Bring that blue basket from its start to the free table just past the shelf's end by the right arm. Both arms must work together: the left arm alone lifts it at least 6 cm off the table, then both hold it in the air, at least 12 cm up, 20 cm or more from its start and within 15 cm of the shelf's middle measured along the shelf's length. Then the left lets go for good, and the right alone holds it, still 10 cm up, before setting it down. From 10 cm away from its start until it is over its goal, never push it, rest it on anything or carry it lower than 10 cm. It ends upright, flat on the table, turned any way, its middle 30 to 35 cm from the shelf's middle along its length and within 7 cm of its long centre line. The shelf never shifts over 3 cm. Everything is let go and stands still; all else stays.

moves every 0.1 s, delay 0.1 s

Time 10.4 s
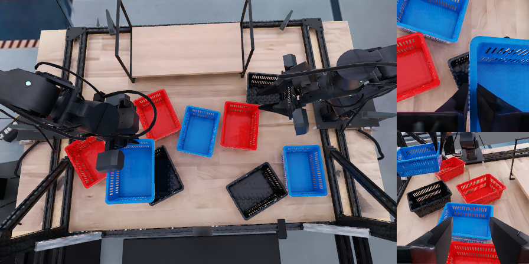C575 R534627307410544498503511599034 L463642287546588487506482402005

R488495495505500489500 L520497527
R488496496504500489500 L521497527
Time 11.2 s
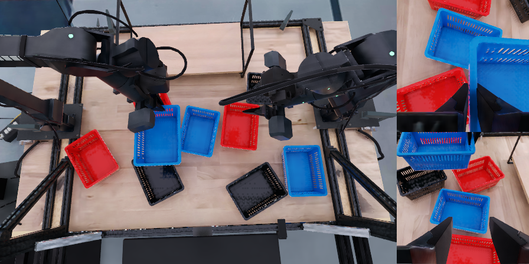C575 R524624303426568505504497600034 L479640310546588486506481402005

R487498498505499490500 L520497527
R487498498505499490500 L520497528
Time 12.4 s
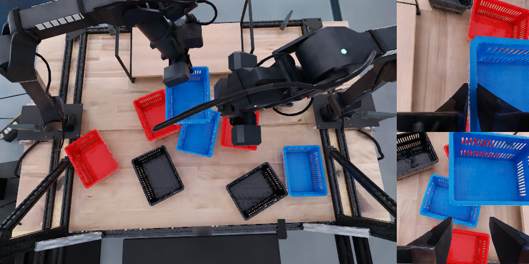C575 R512623302449585515500483599034 L496638334546588485506480402005

R495501499 L506498508
R496501500 L505499507
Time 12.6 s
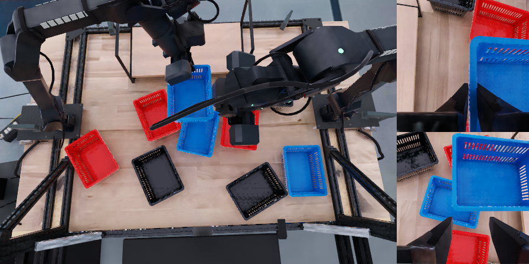C575 R511623302449585515499482598034 L497638336546588485507480402005

R497501500 L504499505
R498500500 L503499505
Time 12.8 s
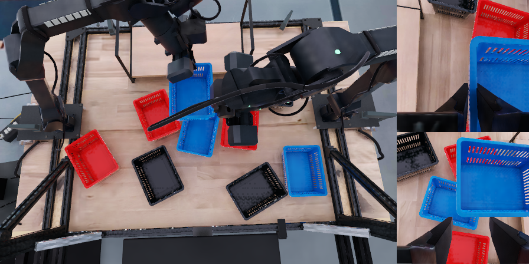C575 R511623301449585515499482598034 L498638337546588485506480402005

R498500500500500499500 L503499504
R498501500 L503499504
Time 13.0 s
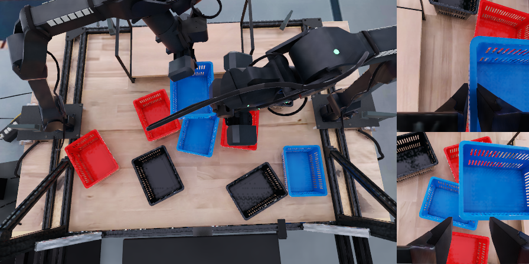C575 R510623302449585515499482598034 L499638338546588485506480402005

R498501500 L503499504
R498501499 L502498504
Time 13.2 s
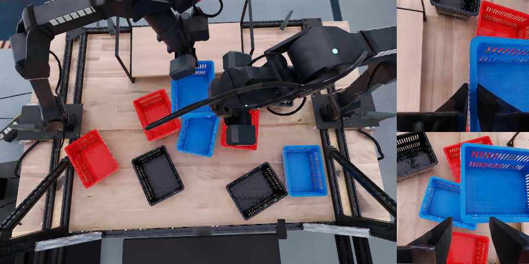C575 R510623302450585515499482598034 L500638339546588485506480402005

L501498501
hold
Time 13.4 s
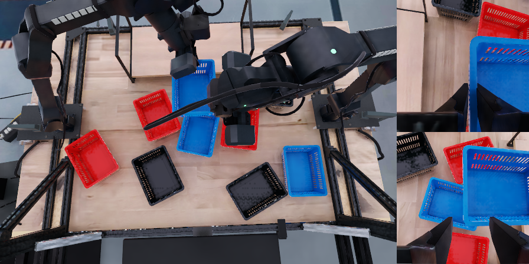C575 R510623301450585515499482598034 L500638339546588485506480402005

hold
hold
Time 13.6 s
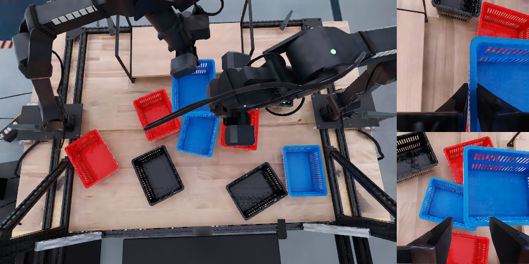C575 R510623301450585515499482598034 L500638339546588485506480402005

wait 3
R497509501
R493519502500499501500
R490523502499499502500
